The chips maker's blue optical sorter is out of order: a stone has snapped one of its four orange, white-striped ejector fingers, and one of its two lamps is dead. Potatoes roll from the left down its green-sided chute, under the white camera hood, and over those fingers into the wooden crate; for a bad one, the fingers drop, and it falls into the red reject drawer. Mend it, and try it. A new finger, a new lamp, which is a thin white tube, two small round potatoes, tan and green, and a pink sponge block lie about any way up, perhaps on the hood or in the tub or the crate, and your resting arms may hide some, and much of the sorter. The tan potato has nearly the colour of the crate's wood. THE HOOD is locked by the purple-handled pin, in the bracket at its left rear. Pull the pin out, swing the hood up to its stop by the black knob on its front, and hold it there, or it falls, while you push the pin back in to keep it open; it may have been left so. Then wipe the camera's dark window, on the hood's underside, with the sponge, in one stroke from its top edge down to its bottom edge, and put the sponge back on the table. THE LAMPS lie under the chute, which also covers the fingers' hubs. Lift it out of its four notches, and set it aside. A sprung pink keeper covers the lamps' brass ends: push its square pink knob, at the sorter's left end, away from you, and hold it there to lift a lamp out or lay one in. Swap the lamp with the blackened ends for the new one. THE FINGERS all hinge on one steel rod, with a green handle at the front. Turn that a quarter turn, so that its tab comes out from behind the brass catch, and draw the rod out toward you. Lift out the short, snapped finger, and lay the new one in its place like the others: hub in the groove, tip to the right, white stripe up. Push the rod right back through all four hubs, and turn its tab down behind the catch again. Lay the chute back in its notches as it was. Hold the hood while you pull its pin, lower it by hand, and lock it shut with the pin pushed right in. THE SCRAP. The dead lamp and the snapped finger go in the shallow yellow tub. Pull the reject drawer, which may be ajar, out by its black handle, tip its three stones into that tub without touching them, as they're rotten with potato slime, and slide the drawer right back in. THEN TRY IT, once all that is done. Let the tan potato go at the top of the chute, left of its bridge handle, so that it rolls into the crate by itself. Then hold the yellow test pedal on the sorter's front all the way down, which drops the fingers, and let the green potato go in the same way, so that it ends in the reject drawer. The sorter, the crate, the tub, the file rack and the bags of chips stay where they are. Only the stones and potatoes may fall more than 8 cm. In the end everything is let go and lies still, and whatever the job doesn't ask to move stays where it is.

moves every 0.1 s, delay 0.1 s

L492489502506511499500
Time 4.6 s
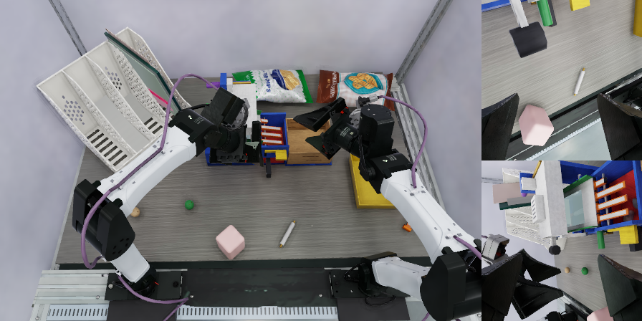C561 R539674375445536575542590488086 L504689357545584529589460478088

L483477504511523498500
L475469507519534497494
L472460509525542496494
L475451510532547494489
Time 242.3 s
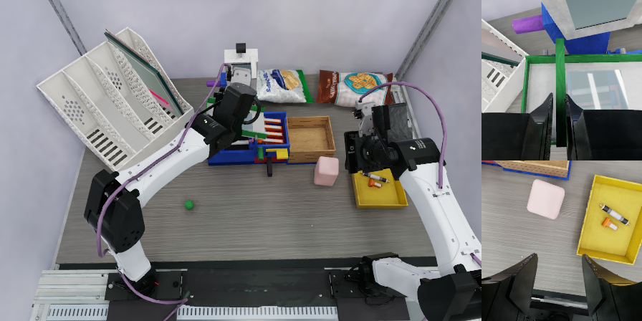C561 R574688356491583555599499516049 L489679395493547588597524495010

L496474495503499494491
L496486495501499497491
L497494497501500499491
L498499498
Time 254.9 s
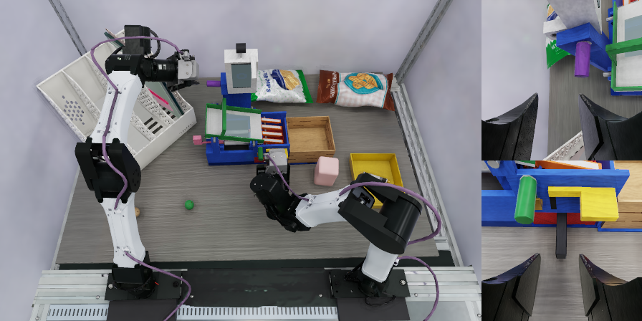C561 R521724368497537593600500503042 L471672420583544535504557418044

R505500498 L512499481491505494500
R505500498 L512498482492504495500
R505501498 L511498482492504495500
R505501498 L511498483492504495500
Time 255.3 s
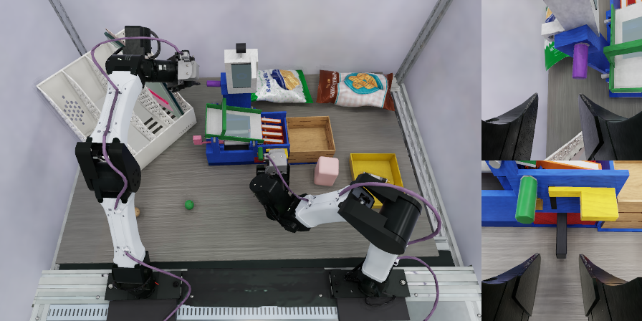C561 R521724368498537593600500503042 L471673420583544534504557418044

R505501498 L511498483492504495500
R505501498 L511498483492504495500
R505501498 L511498483492504495500
R504501498 L511498483492504495500
R503500498 L510498485493503496500
R502500498 L508497488495502497500
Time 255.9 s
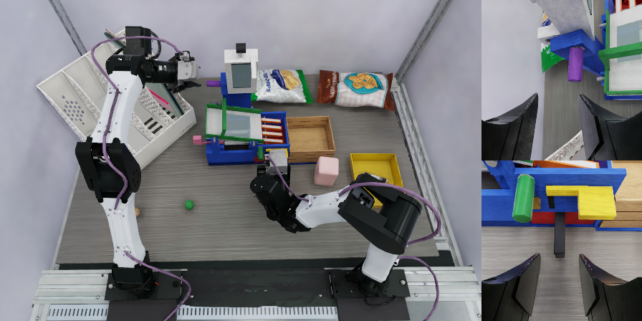C561 R521724368498537593600499502042 L472673418585543531503554416044

R502500498 L504497493497501498500
R502500498 L501497496
R502500498 L500497496
R502500499 L499497497
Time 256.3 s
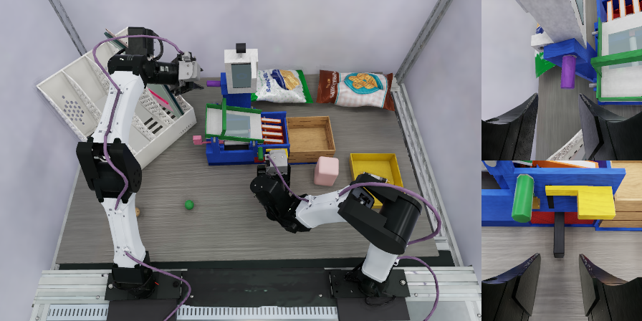C561 R521724368499537593600499502042 L474673416586542528503551414044

L499497498
L499497498
L499497498
L499497498
L499496498
L499497498
L499497498
L499496498
L499496498
L499496498
R497502509 L499496498
R493505519 L499496498
R492510524500500501494 L499496498
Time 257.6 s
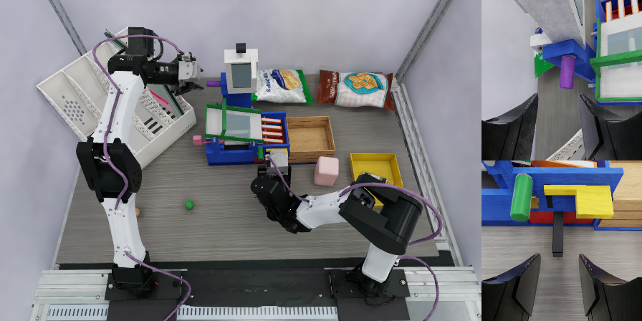C561 R522724368498536593600499502042 L474673416586542528503550414044

R491515528500499501494 L499496499
R491519526499498501494 L499496499
R489519524499496501500 L499496499
R487512519500496502500 L499496499
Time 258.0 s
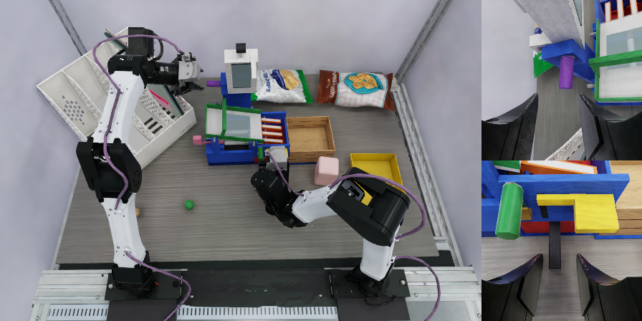C561 R522728374501536593600498499036 L474673416586542527503550413044

R487506514500496502500 L499496499
R488503509500496502500 L500496499
R489502508500497502500 L500496499
R490503507499497502465 L499496499
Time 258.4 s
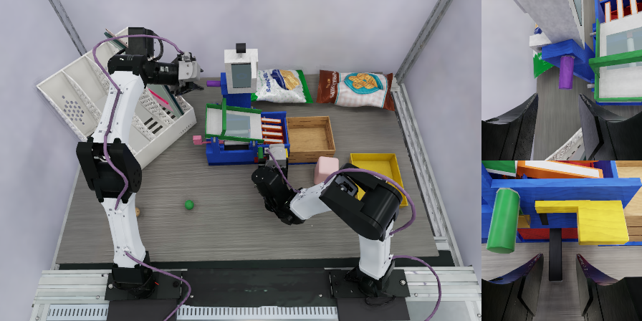C561 R522729377500535594600499500035 L474673416586542527503550413044

R491504506499497501465 L499496499
R491505506499497501478 L499496499
R492505506499498500487 L499496499
R492504506499498501487 L499496499
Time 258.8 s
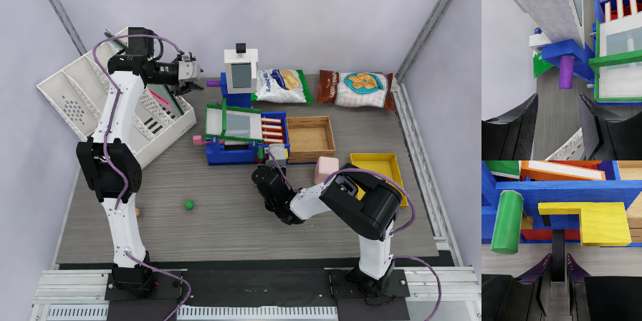C561 R521729377499535594600500501014 L474673416586542527503550413044

R493505506499498501487 L499496499
R499507495497499499490 L500496499
R506510483496501497490 L500496499
R506510475496500497490 L500497499
R507509469496500497490 L500497500
R507508465497501497490 L500498500
R507507464497501497490 L500498500
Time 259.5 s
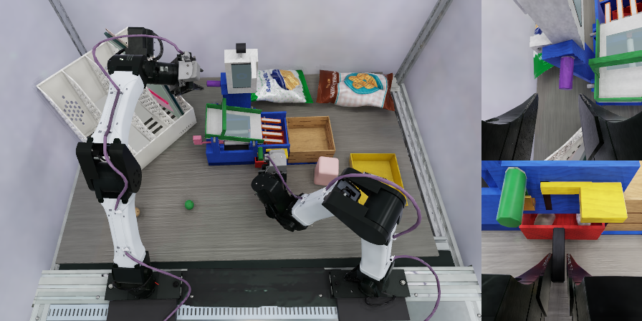C561 R521729371498536593600500502014 L474673416586542528503550413044

R507507461498502497490 L500498500
R508506460498502497490 L500498500
R508506461498503497490 L500498500
R509505461499503498490 L500498500
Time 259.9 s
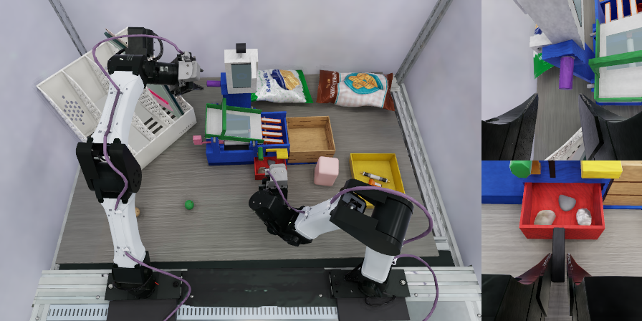C561 R521729359498536593600499503014 L474673416586542528503550413044

R509504462499503498490 L500498500
R509501463500503499490 L500498500
R502493463501503501490
R495485463502504503490
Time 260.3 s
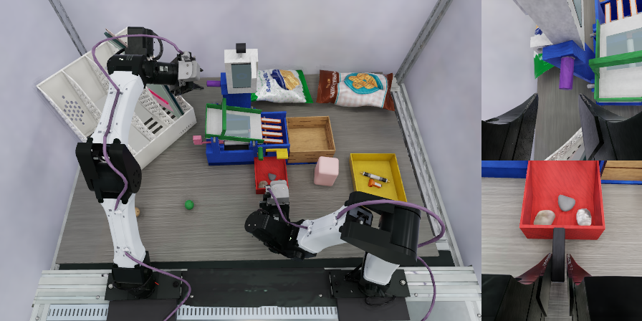C561 R522730345497537593600498504014 L474672415586542528503550414044

R496482461502504503490
R499479463503505502490
R509468469502507500490
R517458474502508497490
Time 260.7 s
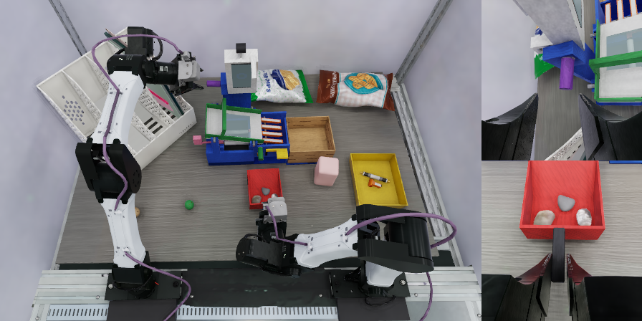C561 R517726333492538592600504507014 L474672415586542528503550414044

R531442487497516495490
R544431498493522494490
R545448504494520491490
R541468503495515490490
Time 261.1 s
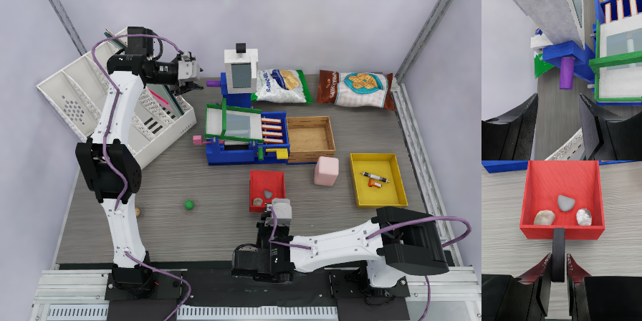C561 R517712327499542591600509497014 L474672415586542528503550414044

R534486501496509489490
R525497499497505489490
R516497500498503492490
R511496501499502494490
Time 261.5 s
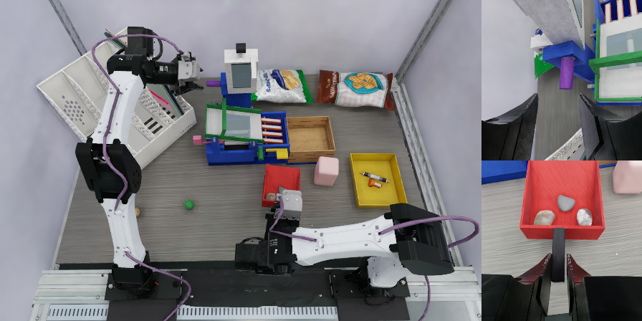C561 R524707328509545589599504488014 L474672415586542528503550414044

R509496501499502495490
R508496502500502495490
R508496502500502495490
R508496502500502495490
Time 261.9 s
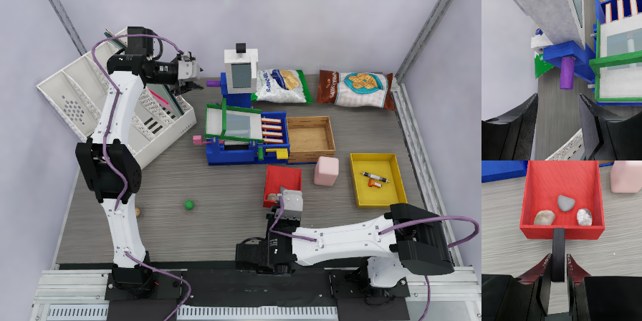C561 R525707328510545589599504487014 L474672416586542528503550414044

R508496502500502495490
R508496502500502495490
R508496502500502495490
R508496502500502495490
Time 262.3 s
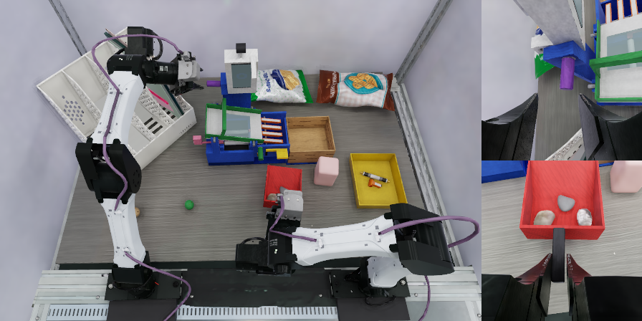C561 R525707328510545589599504487014 L474672416586542528503550414044

R508496502500502495490
R508496502500501494490
R508496502500501494490
R508496502500501494490
R508496502500501494490
R508496502500501495490
R508496502500501495490
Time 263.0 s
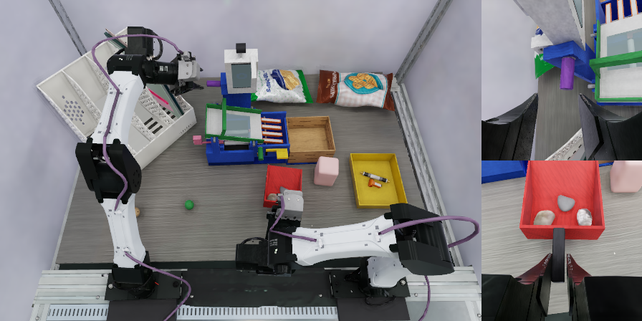C561 R525707328510545589599504487014 L474672416586542528503550414044

R507496501500501495490
R506496501500501495490
R506496501500501495490
R505496502500501496490
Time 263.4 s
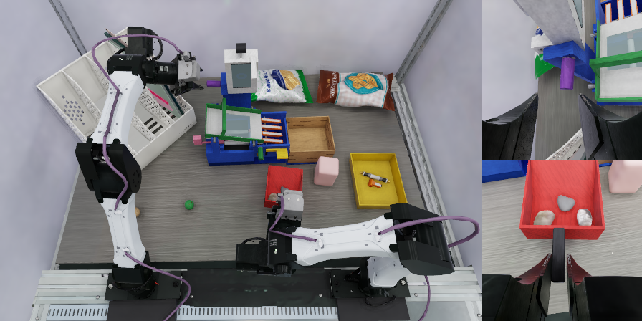C561 R526707328510545589599503487014 L474672416586542528503550414044

R519477503497508496490
R534457505494515496490
R545453514492521497490
R555458522490525497490
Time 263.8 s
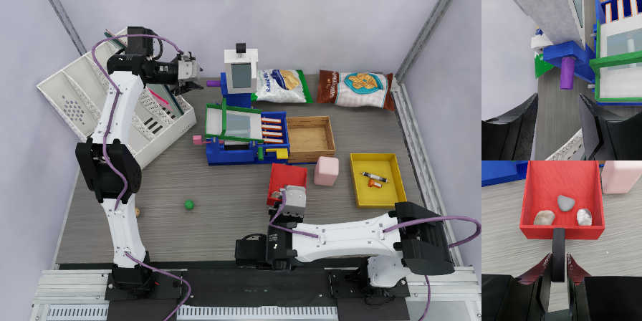C561 R528701329515548587598504480014 L474672416586542528503550414044

R562472524489526497490
R560480522487525499490
R556481517488524503490
R554479514489523506490
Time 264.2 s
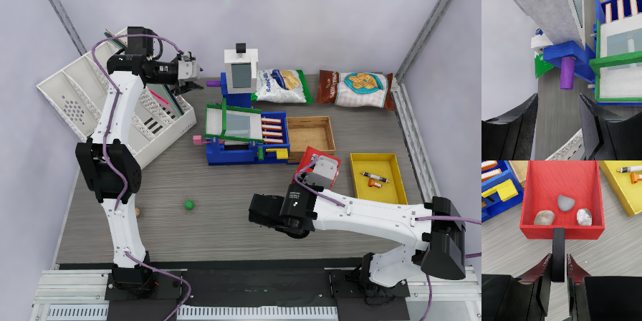C561 R544692339536555575588507453014 L474672416586542528503550414044

R551483515491522508490
R549489518491522509490
R555511516487521504490
R558530516483520501490
